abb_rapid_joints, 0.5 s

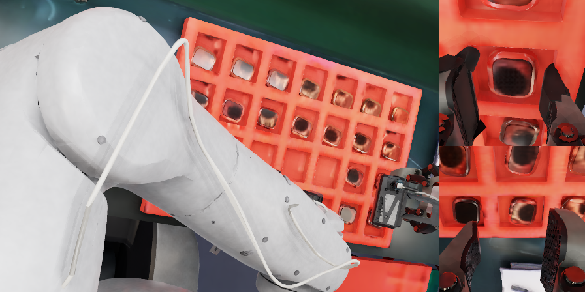R joints -65 -5 49 -128 -36 -43 70, 252 -328 122, 0 0 -100, 100 1 0, 39. L joints 13 -94 26 -98 25 22 -68, 184 -70 29, 8 -3 -100, -100 -1 -8, 36. Camera 254 252 709, 1 -41 -91, 22 -89 40
T_ROB_R: MoveAbsJ [-64.5,-5.3,48.6,-128.4,-35.9,-43.3,69.8], vmax, fine, tool0;
T_ROB_R: g_MoveTo 39.4;
T_ROB_L: MoveAbsJ [13.5,-93.9,26.3,-98.1,24.8,22.2,-67.6], vmax, fine, tool0;
T_ROB_L: g_MoveTo 35.8;

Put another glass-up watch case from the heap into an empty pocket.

T_ROB_R: g_MoveTo 39.3;
T_ROB_L: MoveAbsJ [7.8,-89.6,24.1,-105.0,20.3,24.4,-69.0], vmax, fine, tool0;
T_ROB_L: g_MoveTo 35.2;
